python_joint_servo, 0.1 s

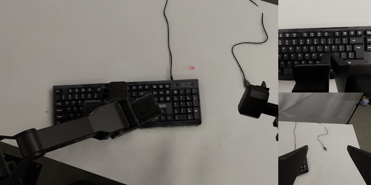R joints -1 70 75 -45 1 0, 352 -299 302, 75 -2 -66, -2 -100 1, 86. L joints -50 107 69 -43 -23 -66, 281 55 51, 39 14 -91, 29 -96 -2, 0. Camera 124 -41 956, 22 6 -97, 25 -97 0
right.servo_j([-0.014, 1.225, 1.302, -0.791, 0.011, -0.002])
right.gripper.move(0.086)
left.servo_j([-0.880, 1.869, 1.204, -0.755, -0.402, -1.145])
left.gripper.move(0.000)

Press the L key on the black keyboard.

left.servo_j([-0.882, 1.874, 1.193, -0.741, -0.402, -1.147])
